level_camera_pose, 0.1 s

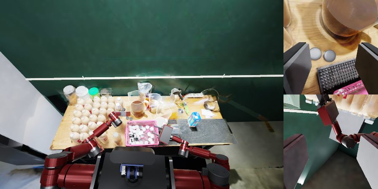R 127 1031 457, -91 -6 41, -41 26 -87, 51. L -147 1119 674, 34 78 53, 94 -29 -19, 46. Camera 1269, 1 77 64, 100 -1 0
R532758364409494541459526413051 L463780418534578553594471481046

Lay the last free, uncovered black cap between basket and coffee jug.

done
